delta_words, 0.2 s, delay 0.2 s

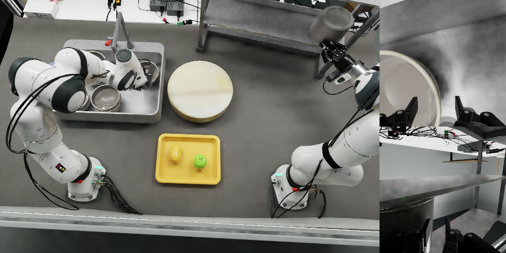R 676 910 786, -58 -5 81, -81 2 -58, 26. L -258 1166 706, 4 98 20, -20 20 -96, 59. Camera 1220, 1 94 35, 100 -1 0

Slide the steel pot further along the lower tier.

R right 9 down 1 away 21 cw 2 tipleft 2 L tipaway 0 close 1
